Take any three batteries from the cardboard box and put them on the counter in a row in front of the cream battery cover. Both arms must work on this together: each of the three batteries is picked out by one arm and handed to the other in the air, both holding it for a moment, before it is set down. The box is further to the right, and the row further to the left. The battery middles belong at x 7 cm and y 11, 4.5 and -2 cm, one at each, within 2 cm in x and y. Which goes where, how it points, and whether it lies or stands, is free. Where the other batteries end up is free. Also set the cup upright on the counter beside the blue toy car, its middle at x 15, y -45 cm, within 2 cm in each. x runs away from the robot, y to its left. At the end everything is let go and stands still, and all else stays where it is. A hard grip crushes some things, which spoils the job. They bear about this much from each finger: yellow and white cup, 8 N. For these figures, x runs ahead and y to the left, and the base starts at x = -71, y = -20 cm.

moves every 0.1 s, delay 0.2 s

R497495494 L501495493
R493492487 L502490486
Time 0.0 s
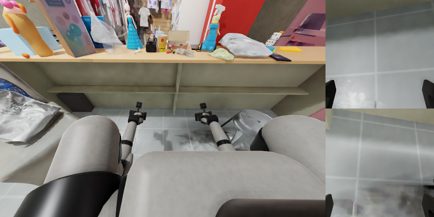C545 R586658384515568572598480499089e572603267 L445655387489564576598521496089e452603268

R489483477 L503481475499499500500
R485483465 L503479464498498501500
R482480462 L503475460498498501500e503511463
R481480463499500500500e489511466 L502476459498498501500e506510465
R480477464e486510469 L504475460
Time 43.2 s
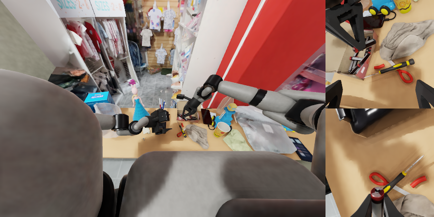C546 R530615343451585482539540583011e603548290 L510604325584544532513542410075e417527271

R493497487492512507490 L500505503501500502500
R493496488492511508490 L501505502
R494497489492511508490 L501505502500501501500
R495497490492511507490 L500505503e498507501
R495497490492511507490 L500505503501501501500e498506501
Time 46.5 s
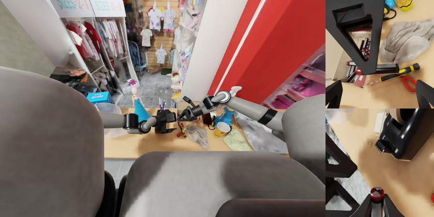C546 R522611333421560494552573543012e610560277 L518609329583545532511543411075e420535279

L508502504499497498500e500513502
L508501503499498498500e499513501
L507500499
L508500498
L509498501
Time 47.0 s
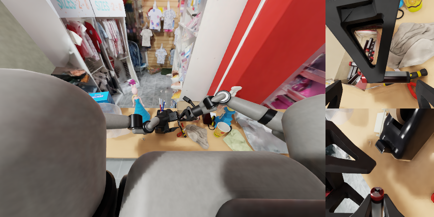C546 R522611333421560494552573543012e610560277 L521611332582544535516542411075e420540280

L508498501
L505500502500499500460
L503500503500499500460
L503498502500499499460e499505499
L501498501500499499460e498505498
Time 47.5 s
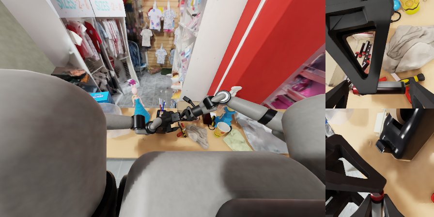C546 R522611333421560494552573543012e610560277 L524612332583544534515541410049e421542282

L501497501500500500460
R499498499 L500497501501500500460
R500498499 L500497501
R500498499 L500497500
R499498500 L500497500
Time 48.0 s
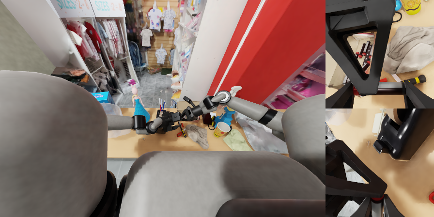C546 R522611333421561495553573543012e610560277 L525612332583544535516541410049e421544282

L500498500
L500498500
L500498500
L500498500
L500498500
L500498501
L501498501
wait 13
R501499499500500500520
R501498499500500500520
R505495501500500500513 L500500497
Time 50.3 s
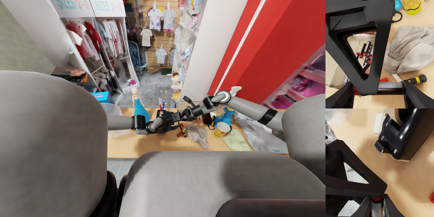C546 R522611333421561494553573543019e610559277 L524612333583543536516542411049e421543281

R509492502 L499501496
R518489507501501498500 L490498494497500504490
R524487512502502497500 L482495493495500508490
R519497522503503492491 L473495491494500511490
R513510528504504488491 L468498490494499513490e489473479
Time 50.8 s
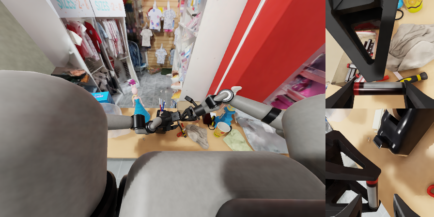C546 R527608334422562493554572543031e611558278 L521611331580549535515540410049e420540279

R507517531505504487494 L465507487494499514490e490478480
R505518530505504487500 L466512488494499514490
R506517530506504486500 L467514489493500514490
R505515528506504486500 L469513487493500514490
R505513525505504486500 L469512488494500514490
